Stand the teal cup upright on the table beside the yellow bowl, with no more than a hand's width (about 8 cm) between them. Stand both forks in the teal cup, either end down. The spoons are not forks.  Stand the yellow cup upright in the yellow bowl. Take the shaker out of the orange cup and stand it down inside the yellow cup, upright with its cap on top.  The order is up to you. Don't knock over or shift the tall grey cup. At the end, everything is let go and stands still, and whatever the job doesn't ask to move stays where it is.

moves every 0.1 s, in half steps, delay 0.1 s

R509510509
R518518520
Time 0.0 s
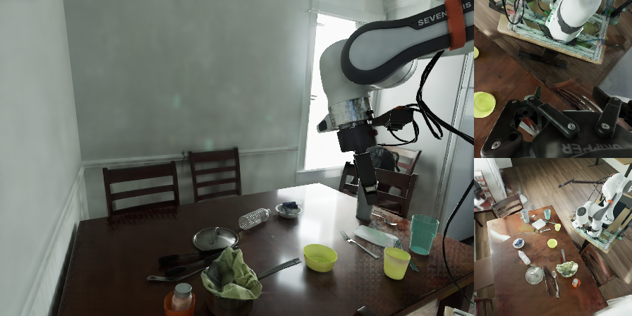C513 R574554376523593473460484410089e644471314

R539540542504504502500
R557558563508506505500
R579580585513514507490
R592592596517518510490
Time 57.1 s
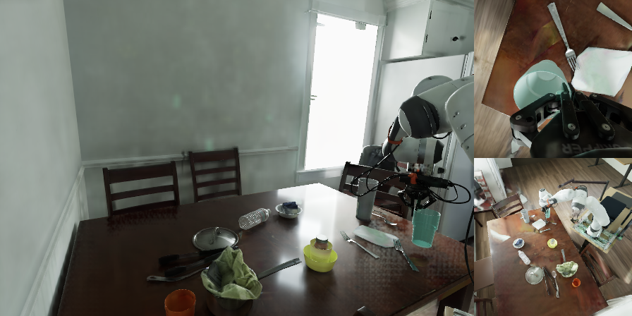C513 R682610489502600497420504559006e623500395

R494500495
R496502496
hold
hold
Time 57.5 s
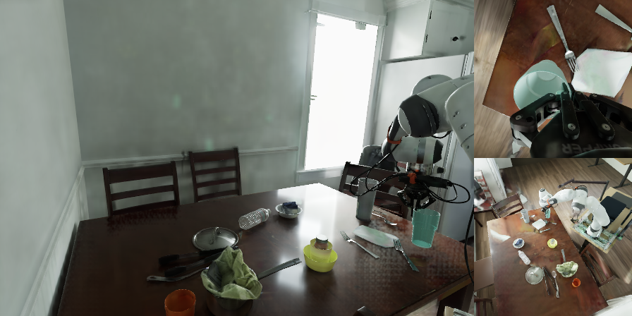C513 R681610488502600496420504560006e622499395

hold
R504500502
R502500504
R502500504
R502500504
R502500504
R502500504
R502500504
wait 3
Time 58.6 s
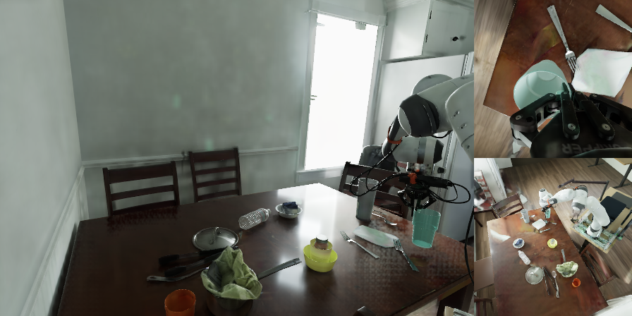C513 R681610488503600496420504560006e622499395

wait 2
R484500497
R466500493
R433500486500508500495
R404498477500516500495
R370496469500530498495
R349492459500540498495
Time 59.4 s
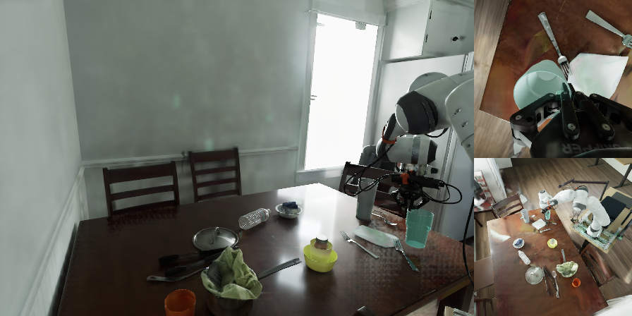C513 R672610488502600497423504563006e618497393

R338492452500548500495
R334494447500552500495
R338496446500554500495
R344498446500556500495
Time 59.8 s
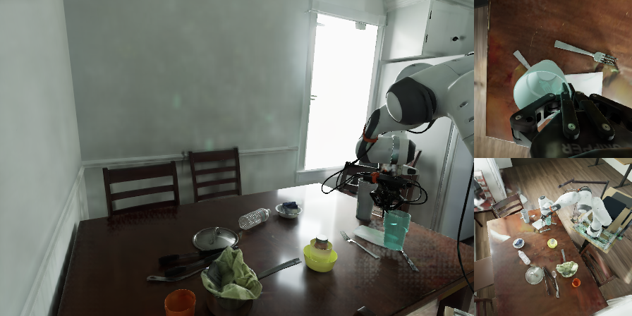C513 R647610483502600496439505579006e607491386

R348500448500554500495
R350502451500552500495
R369508458500540500495
R387512464500528500495
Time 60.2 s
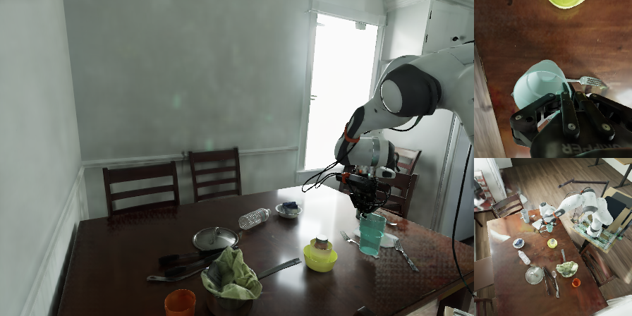C513 R622611477501600495460505592006e599487379

R428520474502516500495
R459524482502510500495
R485526489502508502495
R496528496500506502495
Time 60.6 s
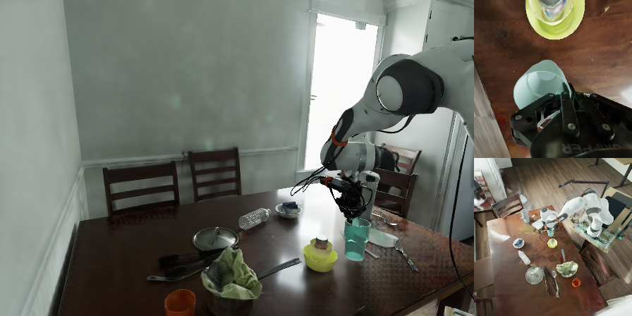C513 R609614473503600495467505594006e594487375

R498522502502506504495
R497516506502506504495
R497512508502504504495
R499510508
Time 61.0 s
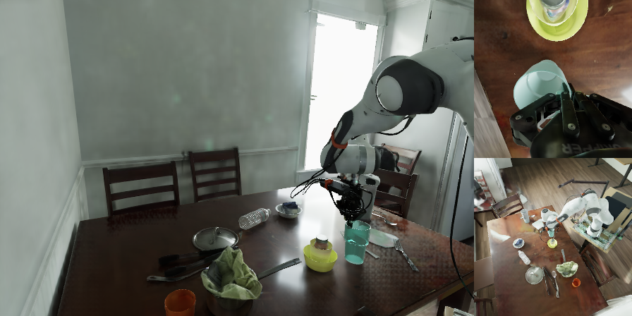C513 R609616472502600495468505594006e594487375

R499510508
R499510508
R499510508500504502527
R501508506500502502527
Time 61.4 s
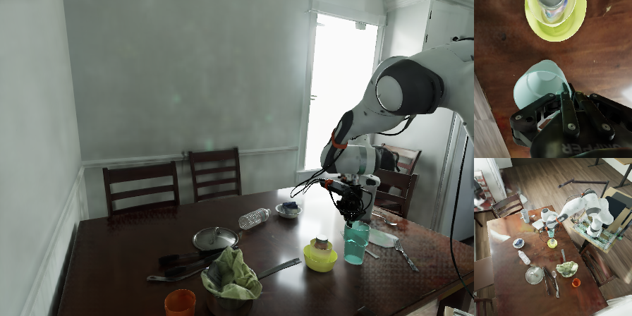C513 R609616472501600496469505595007e594487375

R499504506500500500525
R499502508500498500515
R497500508500498500505
R497500506
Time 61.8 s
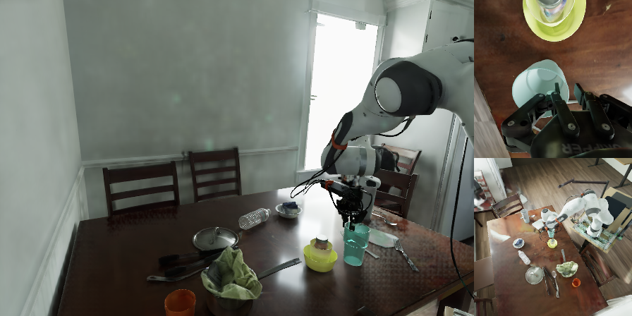C513 R609617473501600496470504595033e594487376

hold
hold
hold
hold
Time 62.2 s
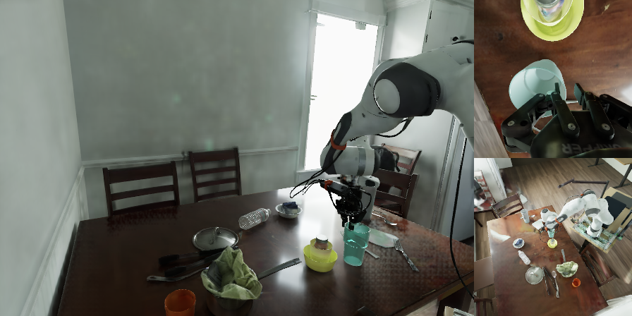C513 R609617473501600496469504595032e594488376

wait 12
R500480500
R500462500
R506424499500508504500
R510390495497518506500
R531380491497540514500
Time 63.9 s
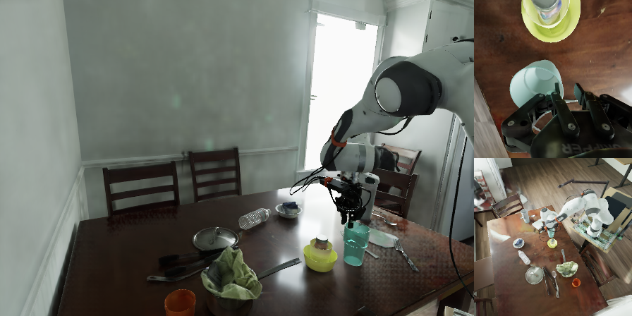C513 R609613474499600495470504595032e595487375

R546384484498560522500
R568426480500574528500
R582466475501582532500
R585512471503584532506
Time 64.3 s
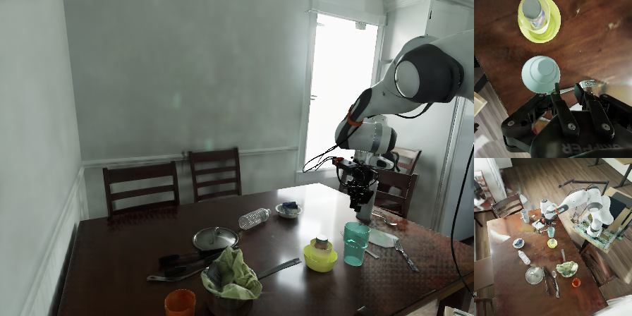C513 R616598475487599497497502600032e602481371

R581544469505586533506
R569566474509586531508
R560580479514588527500
R552590482516588523500
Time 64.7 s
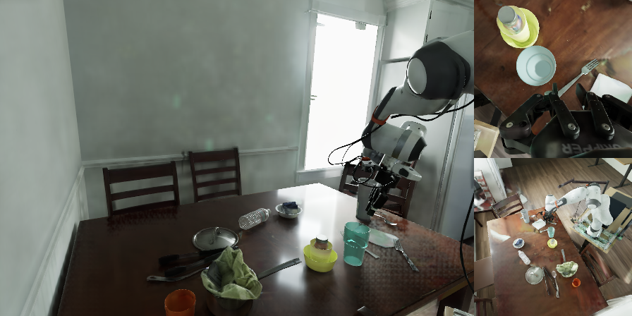C513 R628602473469595510537503593039e609480372

R548598484518586520500
R544606484519584516505
R544610482521584514505
R540614479517572508500
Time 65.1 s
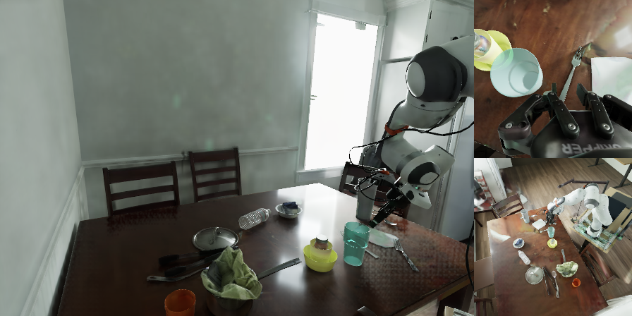C513 R633614474464586535573502569043e610482375

R538618477514562503500
R532604477504542498500
R528590476499524494500
R526560480495512492500
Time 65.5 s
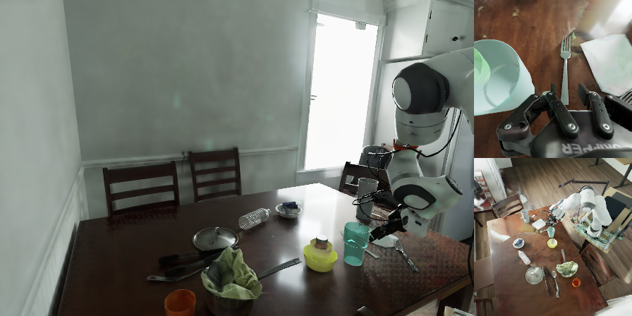C513 R635627474470580552588503547045e608487382

R521534488495506492500
R519518492495504493500
R517510491497504494500
R517510489497504494500
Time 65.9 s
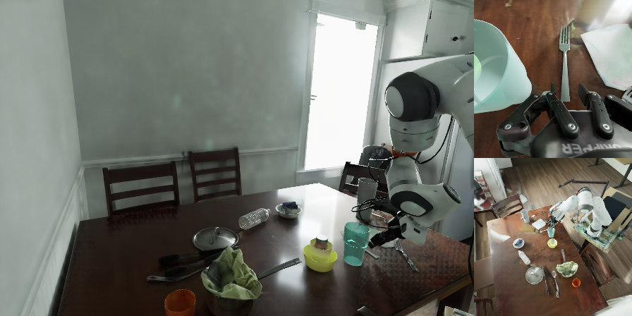C513 R636633473473580553590502544045e607491386

R517512485494504495500
R515512485495504493500
R511510487496502496500
R505506490
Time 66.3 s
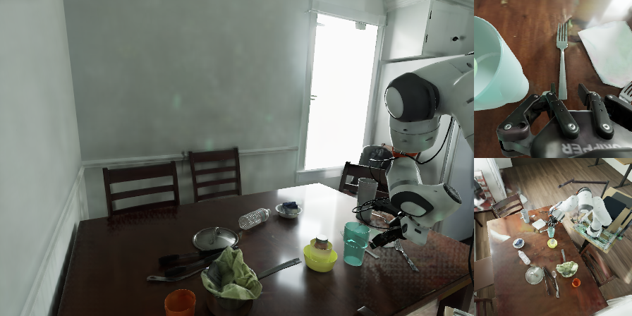C513 R638634472475581552591501542045e607491386

R501502494
hold
hold
R498498498
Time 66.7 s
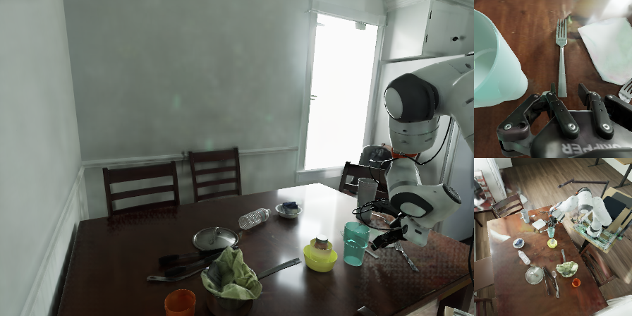C513 R638635472476582552591500542045e607491386

R498498498
R498498498
R498498498
R498498498
R498496498
R498496500
R498496500
R498496500
R498496500
R498496500
R498496500
R498496500
R496502502
R495508506
R493510505
R493516507
R495520510
R497524512
R499528512
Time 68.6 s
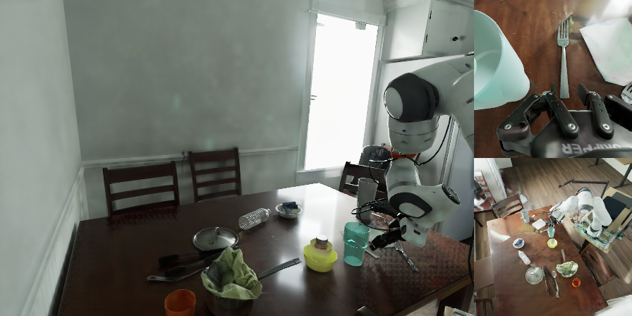C513 R637635472475582552591501542045e606491386

R501532514
R503534516
R505536516
R504538518
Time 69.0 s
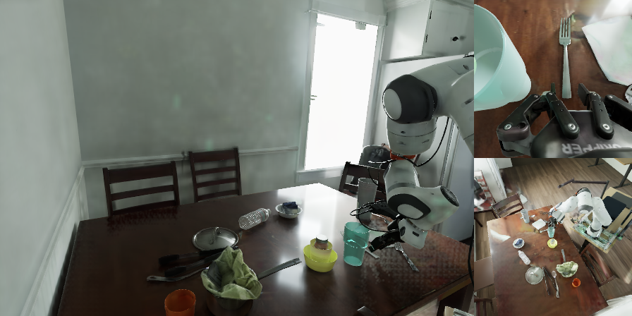C513 R636637471475582552591501542045e606492387

R507536517
R507538517
R507538517
R504536518
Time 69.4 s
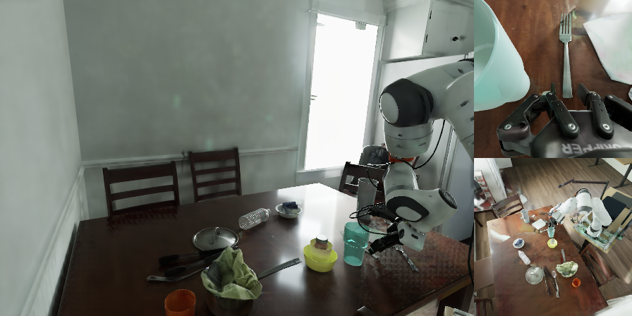C513 R636639471476582552591500542045e605494388

R504538518
R504538518
R507536517
R507538517
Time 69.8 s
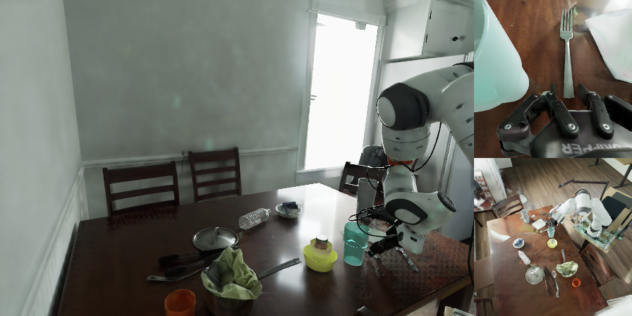C513 R636642472476582552591500542045e605496390

R507538517
R507536517
R500500500500500500500
hold
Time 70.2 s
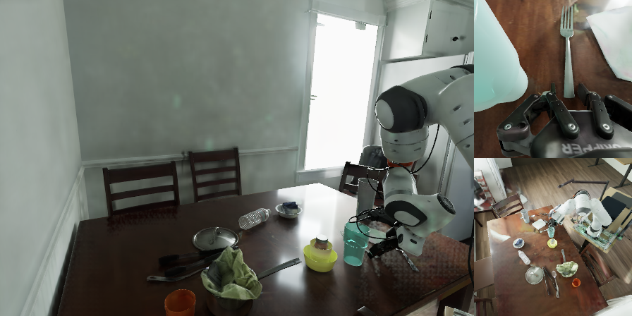C513 R636643472476582552591500542045e604497391

hold
hold
R500502500500500500460
R500504500500500500460
R500504500500500500460
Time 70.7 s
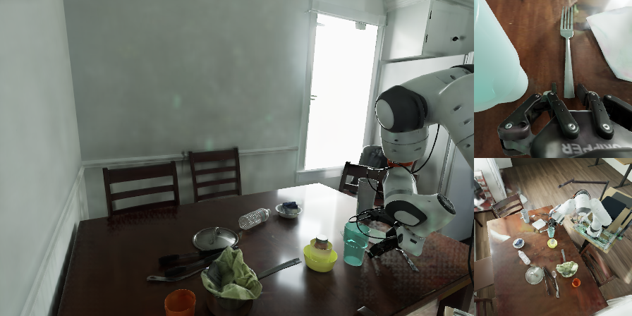C513 R636643472476582552591500542042e604497391

R500504500500500500469
R500506498500500500479
R500506498500500500482
R500506498500500500483
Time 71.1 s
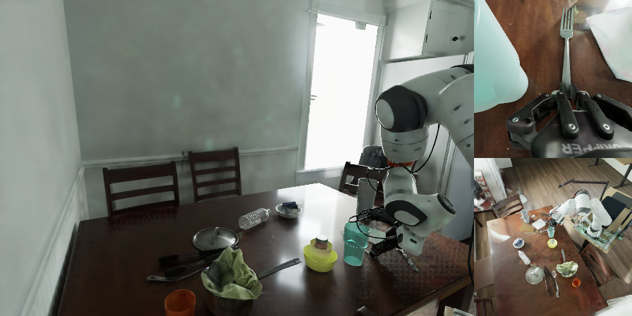C513 R636643472476582552591500541018e604497390

R500506498500500500483
R500506498
R500506498
R500506498
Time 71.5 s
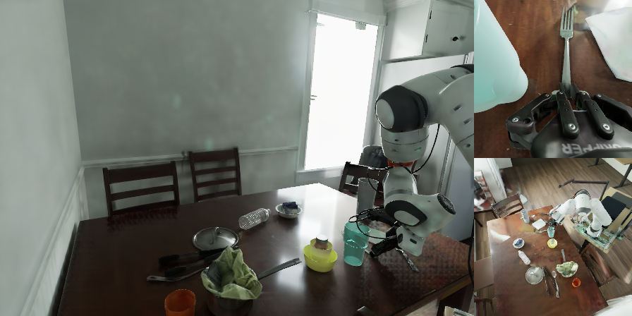C513 R636643472476582552591500541018e605497390

R500506498
R500490498
R500474498
R500438498494498497490
R500402498490496495490
R496376498479492492490
R494374501477492490490
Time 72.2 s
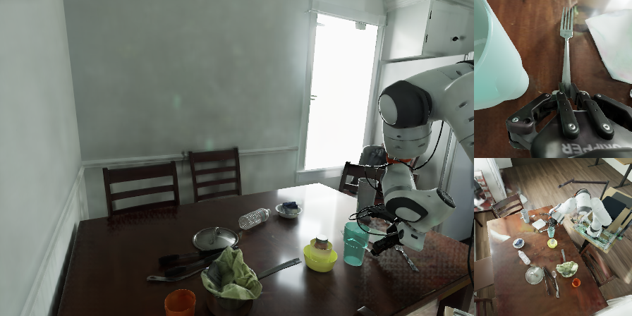C513 R637639471477585548590500544018e605493388

R492376497473490488490
R495394493473492486490
R495398490467490483490
R497410488470492481490
